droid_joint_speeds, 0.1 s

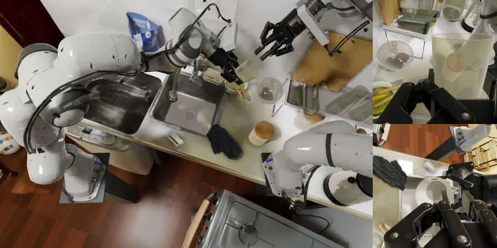R joints 20 -34 -13 -132 37 86 20, 292 -278 465, -31 65 -69, 34 76 56, 29. L joints -76 18 18 -100 -67 134 -102, 280 -231 353, -27 -73 -62, -96 20 18, 70. Camera -245 -2 1070, 41 -1 -91, -2 -100 0

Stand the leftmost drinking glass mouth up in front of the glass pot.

[0.00, -0.05, 0.14, -0.16, 0.04, 0.25, 0.05, 0.67, -0.01, 0.00, 0.01, 0.00, 0.01, 0.00, -0.05, 0.67]
